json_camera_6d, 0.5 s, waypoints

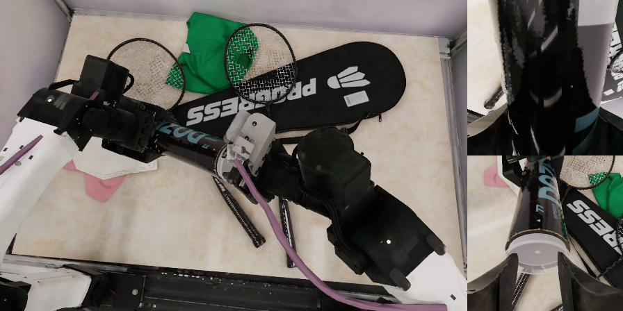R 1 12 496, -79 -30 54, 47 -86 21, 41. L -152 -40 645, 23 4 97, 30 -95 -3, 62. Camera 776, -1 -26 -97
{"right": {"position": [0.001, 0.012, 0.496], "rotation": [-0.400, -0.417, -0.816, 0.471, -0.857, 0.207], "gripper": 0.041}, "left": {"position": [-0.152, -0.040, 0.645], "rotation": [-0.925, -0.297, 0.236, 0.298, -0.954, -0.031], "gripper": 0.062}}

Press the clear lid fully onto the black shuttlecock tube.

{"right": {"position": [0.028, 0.022, 0.478], "rotation": [-0.332, -0.407, -0.851, 0.467, -0.854, 0.227], "gripper": 0.052}, "left": {"position": [-0.156, -0.042, 0.648], "rotation": [-0.930, -0.300, 0.213, 0.301, -0.953, -0.029], "gripper": 0.020}}
